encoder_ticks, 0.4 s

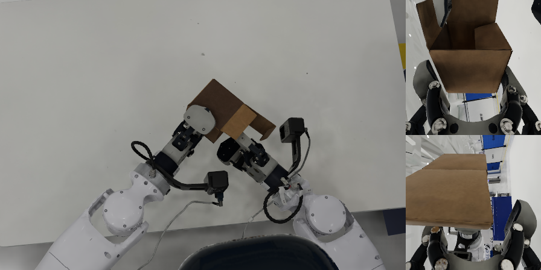R joints -85 -75 70 -91 21 -15 22, 444 -54 174, 77 63 9, -2 16 -99, 97. L joints 47 -54 -27 -94 141 4 -4, 483 -13 202, 66 -74 -13, -6 13 -99, 90. Camera 196 39 1297, 23 -4 -97, -17 -99 0
1086,1200,2841,1014,2290,1876,2294,97,2583,1429,1744,979,3647,2095,2003,90

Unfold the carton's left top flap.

1084,1196,2840,1050,2297,1847,2308,72,2550,1443,1786,978,3793,2094,1973,49
